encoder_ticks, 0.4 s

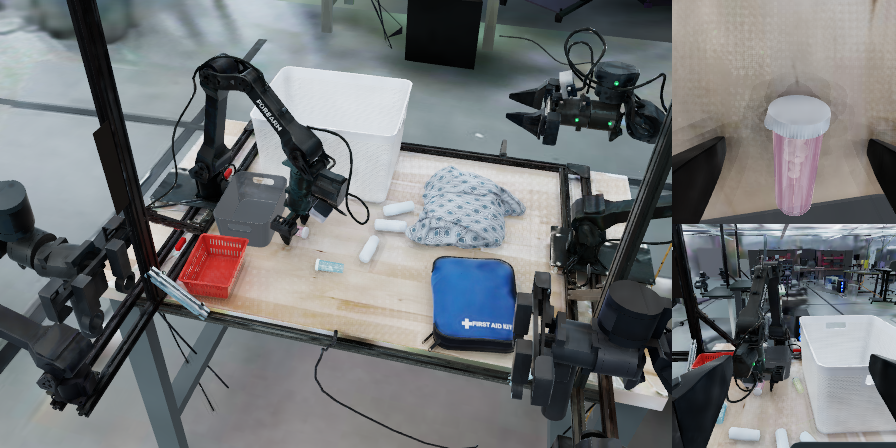R joints 0 22 45 -25 0 0, 9 -239 367, 3 100 -4, 100 -3 0, 80. L joints -14 104 57 -51 1 -4, -75 209 14, 2 13 -99, -98 20 0, 80. Camera -1148 -154 976, 75 18 -64, 24 -97 1
2050,2299,2555,1768,2049,2046,80,1891,3230,2698,1468,2064,2000,80

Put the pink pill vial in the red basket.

2050,2299,2555,1768,2049,2046,80,1891,3229,2697,1467,2064,2000,40
